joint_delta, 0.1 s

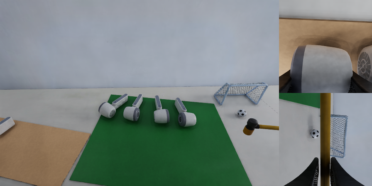R joints -70 96 -20 -81 -64 -69, 275 -443 159, 92 3 -40, 40 1 92, 13. L joints 69 111 -63 -46 46 -75, 275 564 43, 52 -10 -85, 19 98 0, 51. Camera 11 5 470, 81 1 -59, 2 -100 2

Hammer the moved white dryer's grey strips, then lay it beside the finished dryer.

R500500500500500500487 L500501495502506495513
